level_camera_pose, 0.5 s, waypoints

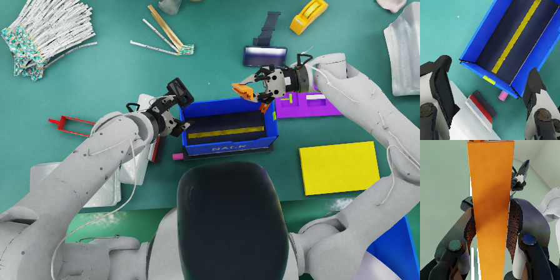R 90 903 283, -98 9 -16, 18 41 -89, 30. L -76 921 223, 50 75 42, 61 4 -79, 64. Camera 1279, 0 99 16, 100 0 0
R523726321402509484518541411030 L481730306550575542561504421064

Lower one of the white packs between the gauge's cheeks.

R523726321402509484518541411010 L503712308579546540531527409058
